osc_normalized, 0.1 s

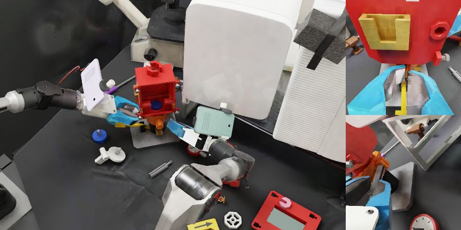R 475 -54 89, 37 86 -35, 65 -51 -57, 15. L 441 63 99, 62 -60 -50, -70 -72 0, 9. Camera -191 -482 1119, 53 34 -78, 54 -84 0

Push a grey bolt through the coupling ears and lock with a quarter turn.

[-0.001, 0.000, 0.003, 0.000, 0.000, 0.000, 0.59, 0.000, 0.000, 0.000, 0.000, 0.000, 0.000, 1.00]
